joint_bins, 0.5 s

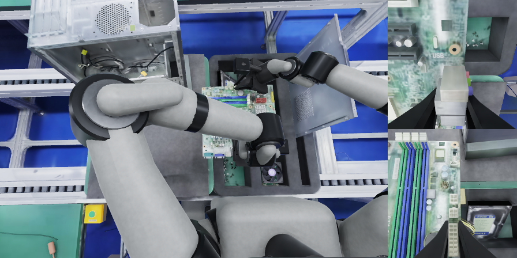R joints -60 53 -64 -117 34 32 -44, 445 -9 146, 0 61 -79, 100 0 -1, 10. L joints -100 27 -96 -133 94 61 12, 224 -4 150, -1 0 -100, -100 0 1, 27. Torso joints 671. Base. Camera 148 134 770, 23 1 -97, -1 -100 -1

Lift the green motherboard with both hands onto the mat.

128 128 128 128 128 128 128 0 128 128 128 128 128 128 128 0 128 117 145 128
